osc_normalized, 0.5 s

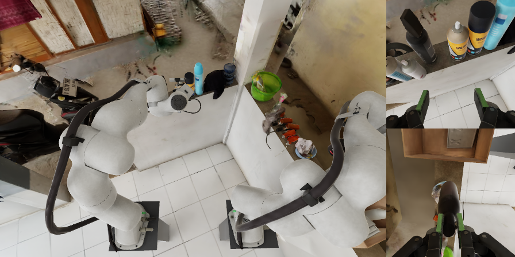R 251 -725 352, 4 1 -100, -44 90 -1, 24. L 612 56 221, 65 8 -75, 7 -100 -5, 72. Camera -138 -30 1186, 49 0 -87, -2 -100 -1

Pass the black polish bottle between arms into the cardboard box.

[-0.342, -0.348, -0.071, 0.004, -0.002, -0.267, 1.00, 0.086, 0.248, -0.332, 0.098, -0.354, 0.410, -0.59]
